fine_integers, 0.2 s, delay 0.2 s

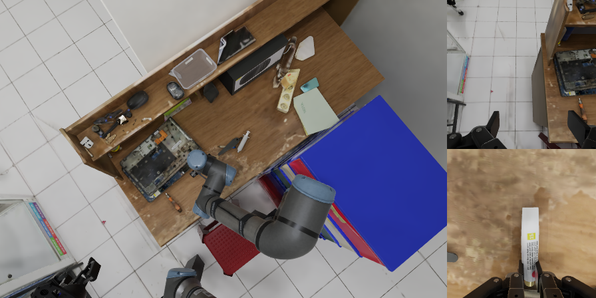R 449 -184 32, 0 0 -100, -17 99 0, 17. L 374 319 420, 48 -3 -88, -1 -100 3, 87. Camera 291 -187 1345, 13 -10 -99, -60 -80 0
44886,-18414,3173,2615,-31279,-26,1696,37407,31898,42002,30126,-48,7683,8730

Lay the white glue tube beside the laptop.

45138,-17096,2930,1213,-31366,-28,0,37407,31899,42003,30126,-48,7683,8733
